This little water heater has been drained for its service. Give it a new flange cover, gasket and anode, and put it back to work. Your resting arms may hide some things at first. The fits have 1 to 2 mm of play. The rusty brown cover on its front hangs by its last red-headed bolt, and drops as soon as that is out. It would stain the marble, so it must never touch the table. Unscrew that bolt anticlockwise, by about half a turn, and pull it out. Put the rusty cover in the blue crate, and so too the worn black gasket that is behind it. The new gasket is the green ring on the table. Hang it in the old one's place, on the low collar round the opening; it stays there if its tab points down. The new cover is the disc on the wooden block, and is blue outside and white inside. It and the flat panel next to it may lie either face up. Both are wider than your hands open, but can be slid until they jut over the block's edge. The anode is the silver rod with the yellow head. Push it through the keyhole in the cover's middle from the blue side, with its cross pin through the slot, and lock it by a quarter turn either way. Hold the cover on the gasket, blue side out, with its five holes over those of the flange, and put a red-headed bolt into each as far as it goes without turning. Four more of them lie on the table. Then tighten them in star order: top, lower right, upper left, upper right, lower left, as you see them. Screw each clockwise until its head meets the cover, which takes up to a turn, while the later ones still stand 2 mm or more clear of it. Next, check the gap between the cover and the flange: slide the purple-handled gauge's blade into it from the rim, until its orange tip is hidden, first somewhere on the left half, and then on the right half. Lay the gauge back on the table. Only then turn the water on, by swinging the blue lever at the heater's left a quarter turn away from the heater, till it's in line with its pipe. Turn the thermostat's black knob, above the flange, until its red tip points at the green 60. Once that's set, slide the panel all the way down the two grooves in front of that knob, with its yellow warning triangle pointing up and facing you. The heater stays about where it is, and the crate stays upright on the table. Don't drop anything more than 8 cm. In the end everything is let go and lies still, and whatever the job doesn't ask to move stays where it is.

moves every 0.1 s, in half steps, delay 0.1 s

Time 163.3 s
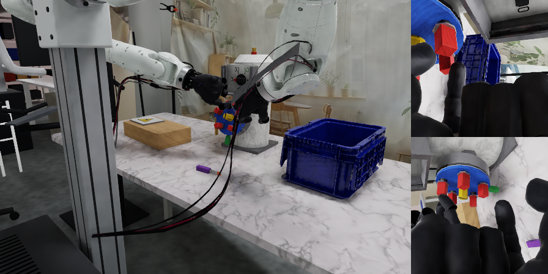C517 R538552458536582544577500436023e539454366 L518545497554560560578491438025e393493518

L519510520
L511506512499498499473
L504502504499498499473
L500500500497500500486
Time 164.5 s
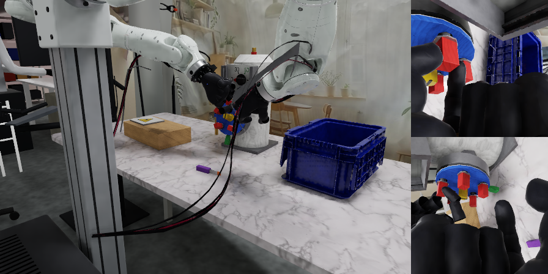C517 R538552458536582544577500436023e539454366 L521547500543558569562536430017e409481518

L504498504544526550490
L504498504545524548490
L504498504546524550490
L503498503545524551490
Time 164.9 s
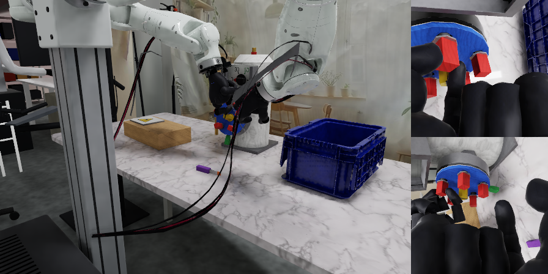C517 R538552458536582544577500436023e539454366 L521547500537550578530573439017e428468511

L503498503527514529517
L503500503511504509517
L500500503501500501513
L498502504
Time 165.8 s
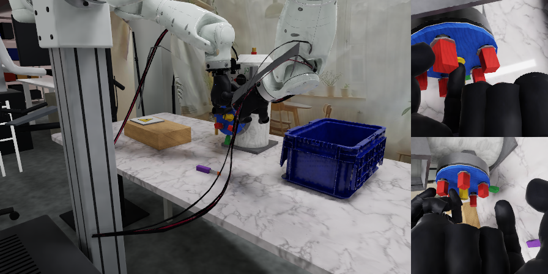C517 R538552458536582544577500436023e539454366 L521546500535544583511586450026e438461503

L476488471477488475500
L488490484457476448500e394542585
L486500500446470439500e371564585
L490502498446470439500
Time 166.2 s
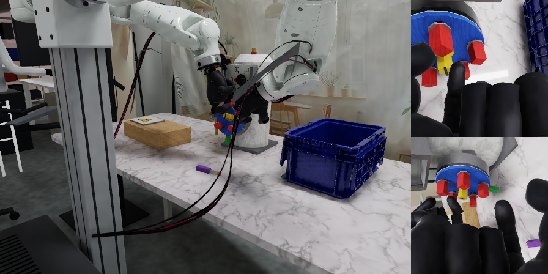C517 R538552458536582544577500436023e539454366 L519544496538550578536570438026e426466512

L490506501444470440500
L490508501444470440500
L490508501444468440500
L490510501445468442500
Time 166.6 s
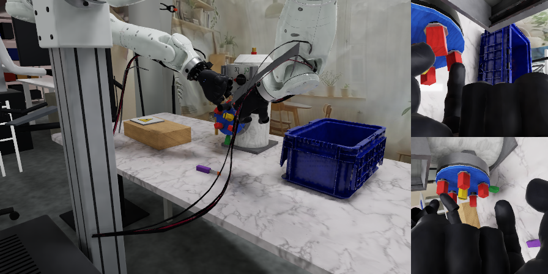C517 R538552458536582544577500436023e539454366 L519543496549558565571518432026e403482520

L490512501445470442500
L491514503445470442500
L490518504467482468500
L491518503490494495500e486528488
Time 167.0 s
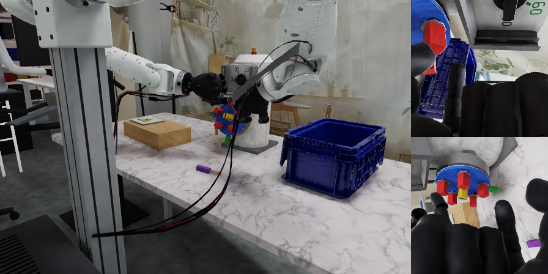C517 R538552458536582544577500436023e539454366 L519544496561557555579464450026e391497517

Le493510496
L501496504
hold
hold
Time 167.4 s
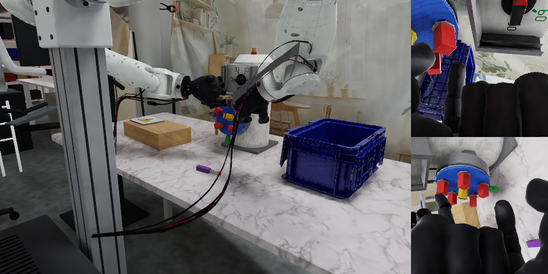C517 R538552458536582544577500436023e539454366 L518545496560558555579462452026e390500515

L505504509499500499500
L515508516497500497500
L519510520496498496500
L521508519497498494500
L512506510499498499472
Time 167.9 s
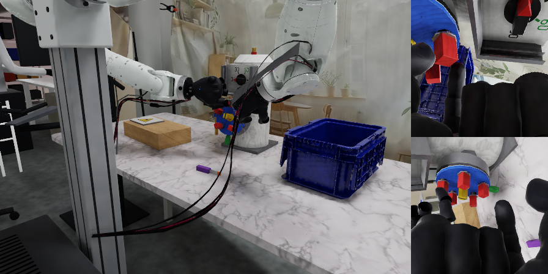C517 R538552458536582544577500436023e539454366 L520546499562557554579460453026e392501515

L506502503500498500472
L501500499500500500487
L501500499500500500487
L501500499500500500487
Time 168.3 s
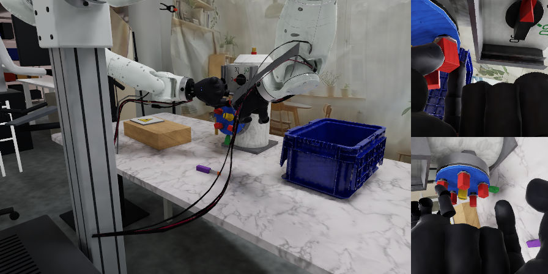C517 R538552458536582544577500436023e539454366 L521547500562557554579459453017e393501515

L501502501518510522490
L503502503535520544490
L501498504546526553490
L501498504546526553490
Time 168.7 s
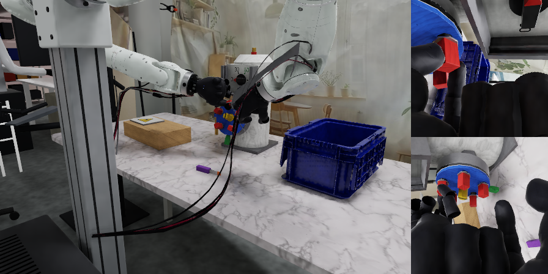C517 R538552458536582544577500436023e539454366 L522547500555560558579484442016e396495517

L501498504546526553490
L503498503546526553490
L503498503546526553490
L504498502546526553490e593436479
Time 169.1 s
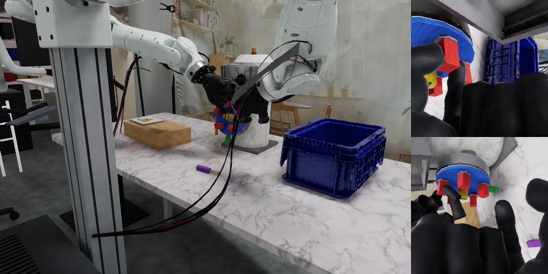C517 R538552458536582544577500436023e539454366 L522547500544559568564533431016e409481519

L504498502546526553490e600432464
L504498502546526553490
L504498502548528554490
L504498499548526554490
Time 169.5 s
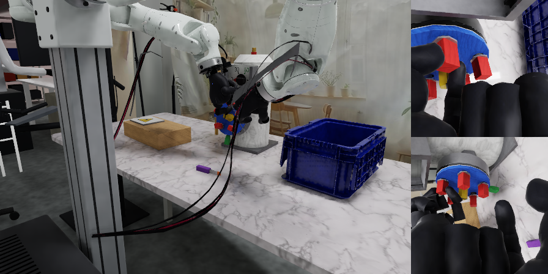C517 R538552458536582544577500436023e539454366 L522547501537550578531573439016e428468511

L503500500529516531518
L504500499511506509518
L501502499500500500512
hold
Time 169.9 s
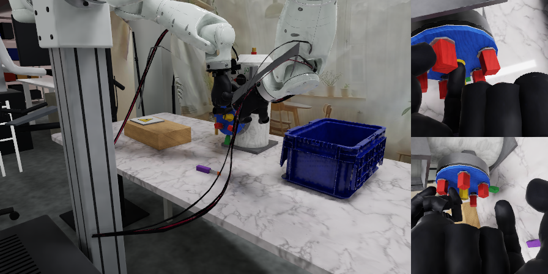C517 R538552458536582544577500436023e539454366 L522547501536543583511586450025e440461502

hold
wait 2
L486494485
L474488469
L477488469477490475500e442504552
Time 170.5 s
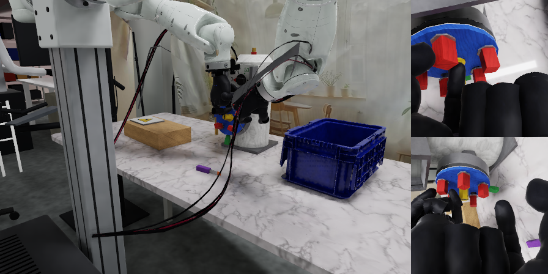C517 R538552458536582544577500436023e539454366 L520546499535543583511586451026e437461503

L489490483457478448500e395538584
L487496504448468439500
L489504497444470440500
L492506497443470439500
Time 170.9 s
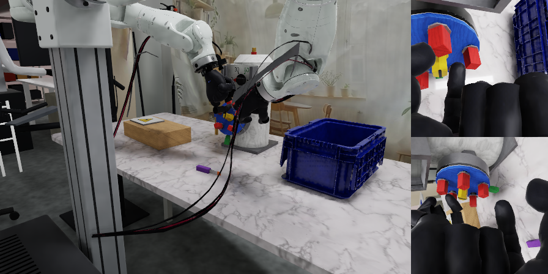C517 R538552458536582544577500436023e539454366 L519544496540552575547559434026e420469515

L490506501444470440500
L490508501444470440500
L491510503445468442500
L491512503444468443500
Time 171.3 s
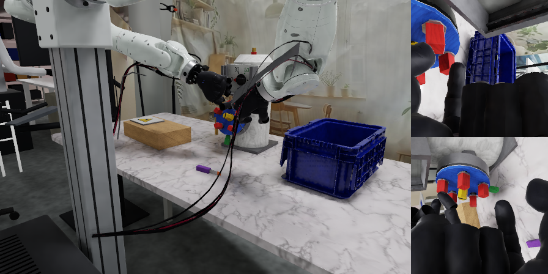C517 R538552458536582544577500436023e539454366 L520543496552558562575503434026e399486520

L492512500445470442500
L491514503467482468500
L491516503489494494500
L501498504e493510496
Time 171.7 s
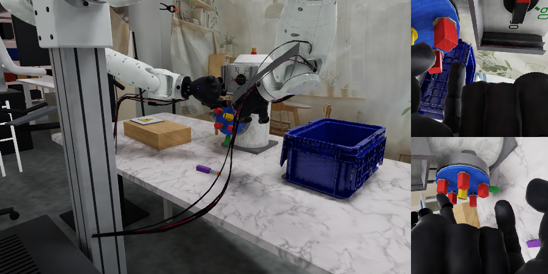C517 R538552458536582544577500436023e539454366 L518545495561558554579462452026e391499516

L501498504e494508497
hold
hold
hold
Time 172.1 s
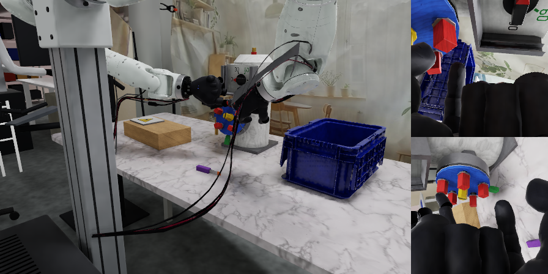C517 R538552458536582544577500436023e539454366 L519545496561558554579462452026e391500515

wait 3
L505504509
L514508517500498497500
L518508522497498494500
L519510518
L511506512499498499472
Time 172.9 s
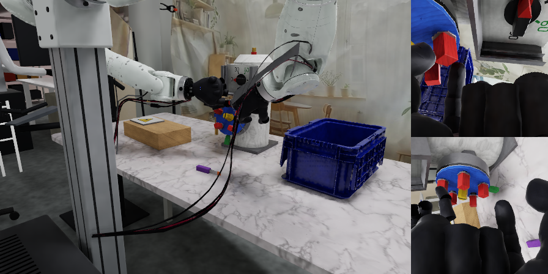C517 R538552458536582544577500436023e539454366 L521546500562557554579460453026e392501515

L507500502499498499472
L501502499499500501488
L501502499500500500488
L501500499500500500488
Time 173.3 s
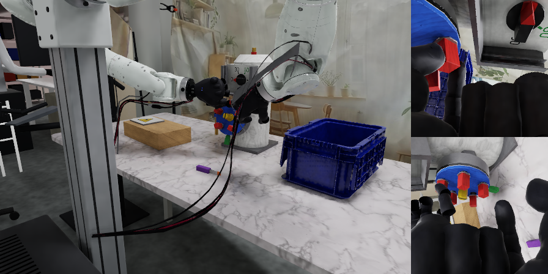C517 R538552458536582544577500436023e539454366 L522547501562557554579459454016e393501515

L501500501518510522490
L501502501537522545490
L501498504546526553490
L501498504546526553490
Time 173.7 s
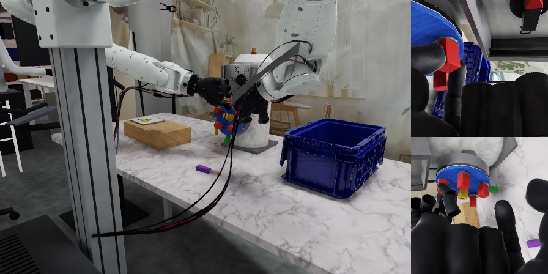C517 R538552458536582544577500436023e539454366 L522547501555560558579484441016e397495517

L503498503546526553490
L503498503546526553490
L503498503546526553490
L503498503546526553490e591438478
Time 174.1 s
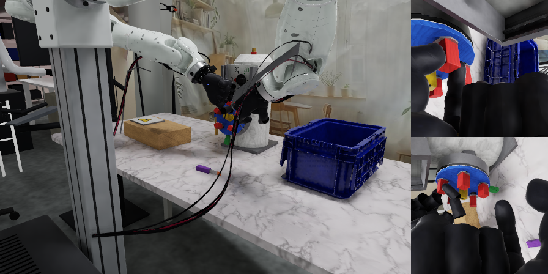C517 R538552458536582544577500436023e539454366 L522547501544559568564533431016e409481519

L504498502546528553490e599434462
L504498502546526553490
L504500502548526554490
L503500500548526554490
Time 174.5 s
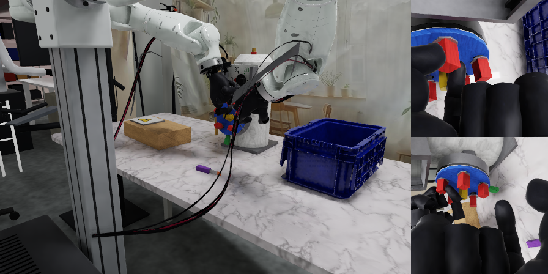C517 R538552458536582544577500436023e539454366 L522547501536551578531573439016e428468511

L503500500529516531490
L503502500511506509490
hold
hold
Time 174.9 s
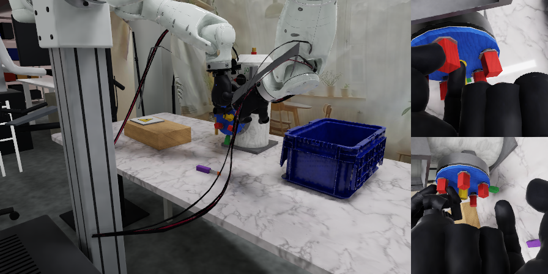C517 R538552458536582544577500436023e539454366 L522547501535544583511586450016e440461501

hold
L501502499500502500518
L501502499500502500518
L501502499500502500514
hold
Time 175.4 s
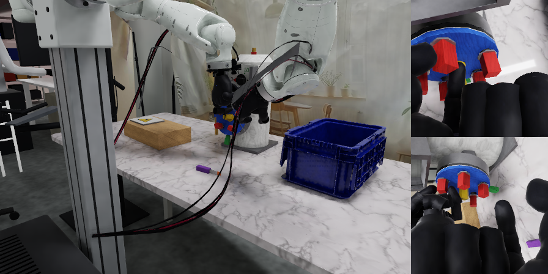C517 R538552458536582544577500436023e539454366 L523547501535544583511586450024e440461501

hold
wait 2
L488496484
L476490468
L477490469477488475500
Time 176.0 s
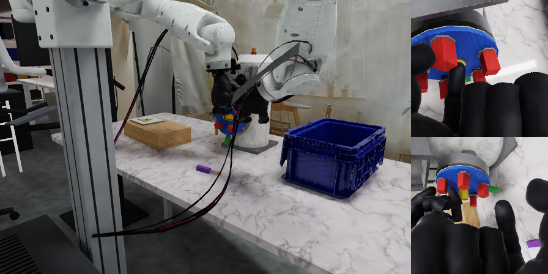C517 R538552458536582544577500436023e539454366 L521547500535544583511586450026e437462503

L488492481455474446500
L487500498444468437500e368574587
L489506494443470439500e372578559
L490504501446470439500
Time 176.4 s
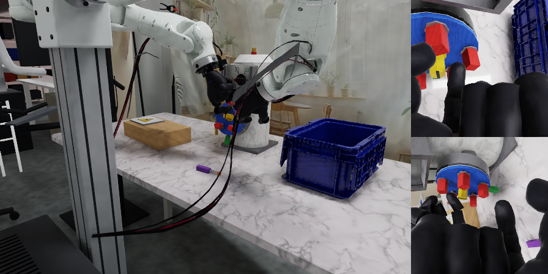C517 R538552458536582544577500436023e539454366 L520545496540553575548558434026e419472516

L489508500443470439500
L487510498441470440500
L489512500443468441500
L490514501444468440500
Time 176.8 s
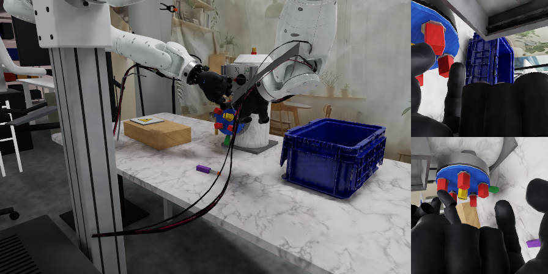C517 R538552458536582544577500436023e539454366 L520543497552559562576501435026e399488519

L490516498444470440500
L492518500467482468500
L494518500489494494500
hold
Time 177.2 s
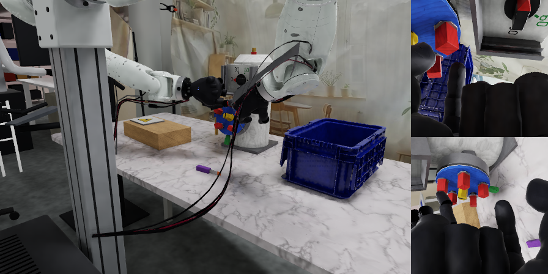C517 R538552458536582544577500436023e539454366 L519546497561558554579460454026e391501515

L501496499
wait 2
L507500507
L514504515
L518506522
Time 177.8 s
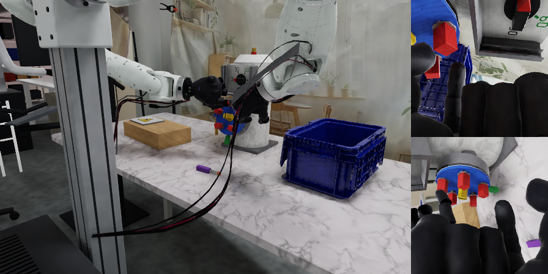C517 R538552458536582544577500436023e539454366 L520546498562558553579459454026e391501515

L518506522501500499500
L511502515501500499472
L505502506503498500472
L501500501501500501488
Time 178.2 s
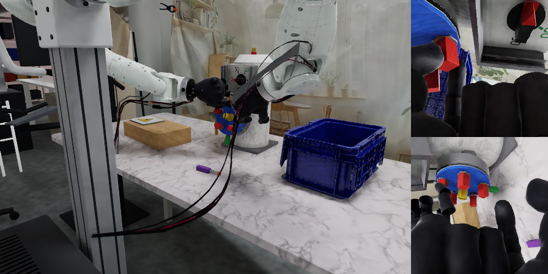C517 R538552458536582544577500436023e539454366 L522547501562557554578459454016e393502514

L501498501500500500488
L501498501500500500488
L503500503519510520490
L503500506538520544490
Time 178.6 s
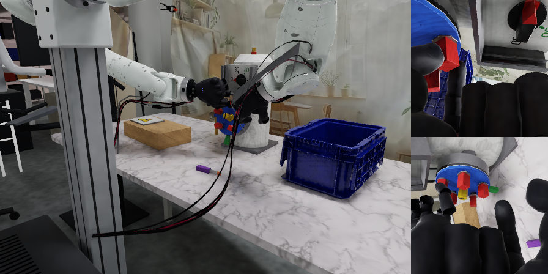C517 R538552458536582544577500436023e539454366 L523547500561558554579462452016e394500515

L501498507546526553490
L500496506546526553490
L503496506546524553490
L503496506546524553490
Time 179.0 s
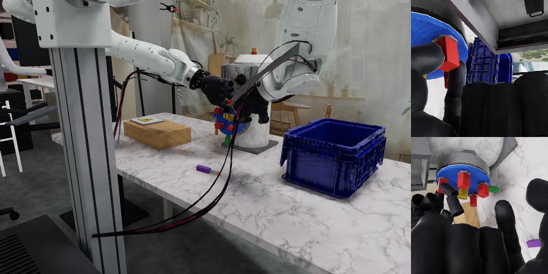C517 R538552458536582544577500436023e539454366 L523547501549560563574508433016e402488519

L503498506548526551490
L504498504549526553490e591436478
L504498504548526554490e599434462
L500500500500500500490
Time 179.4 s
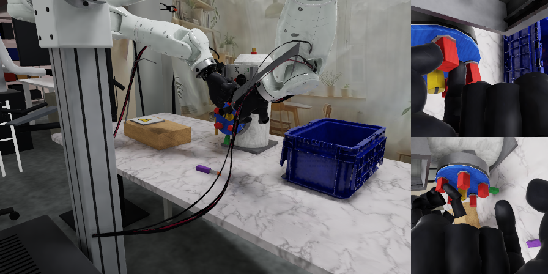C517 R538552458536582544577500436023e539454366 L523547501540555573549555432016e417476517

L500500500500500500490
L491502503505502509490
L499500501508504512490
hold
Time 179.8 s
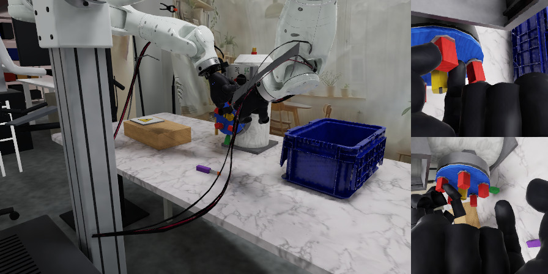C517 R538552458536582544577500436023e539454366 L523547501539554574545559433016e421473515

hold
hold
hold
L499502501500500500517
L499502501500500500517
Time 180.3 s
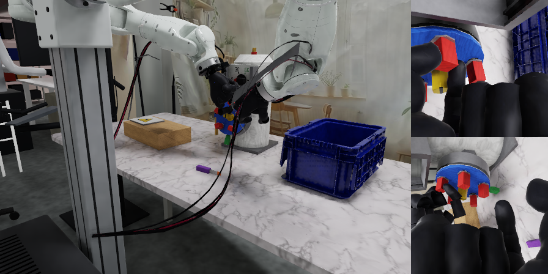C517 R538552458536582544577500436024e539454366 L523547501539554574544560433016e422473515

L499502501500500500512
hold
hold
hold
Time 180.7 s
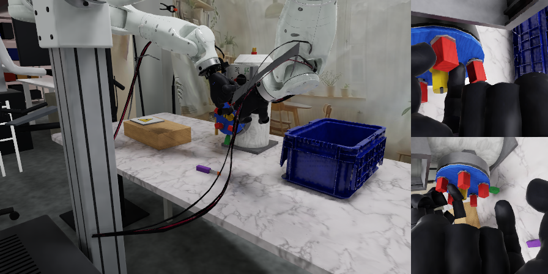C517 R538552458536582544577500436024e539454366 L523547501539554574544560433025e421473515

hold
L479490481499498499500
L462482462
R473516533513506499500 L434484479482494484500
R447530566526510498500 L416490507467488468500
R421542577530506500500 L399504545459478462500
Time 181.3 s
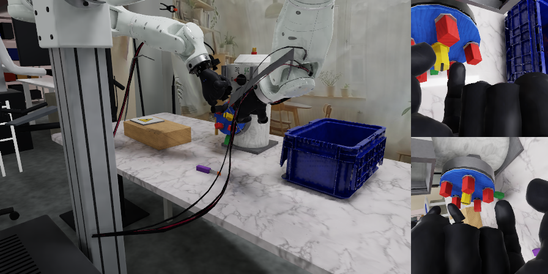C517 R536553463540578548575503433024e540456369 L514544497542556571551550430025e410475519

R422544578530508500500 L399508550455474460500
R427546577527508500506 L411520569453470464500
R431546575527508500506 L426528580452468466500
R463536560518506499500e490572545 L458522555472480482500
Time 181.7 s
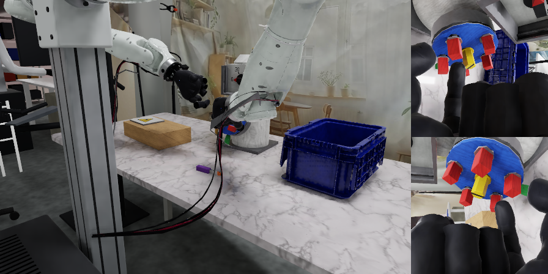C517 R522561479545565562571517431026e541468383 L498545508548564559572509431025e380481521

R490530542508502500500e491554522 L479514525493492498500
R509514524
R501504510
hold
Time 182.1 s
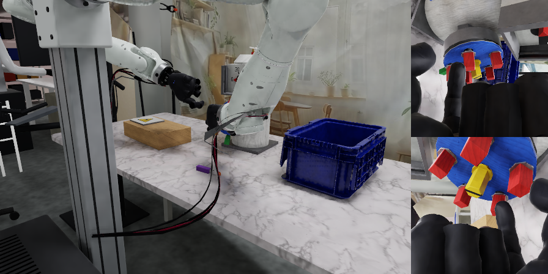C517 R519565486546561565570521431028e539478389 L493548513547567557576501436025e373483520

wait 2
R505504509499500499500
R512508516496498496500
R516510520495496494500
R519508520495496494500
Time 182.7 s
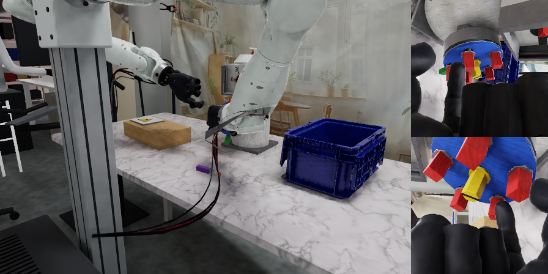C517 R520567488546561564571518432028e539478391 L493547513547567557577501436025e373483520

R514504515497498494471
R507498507500500497471
R501498501500500500490
R501498501500500500490
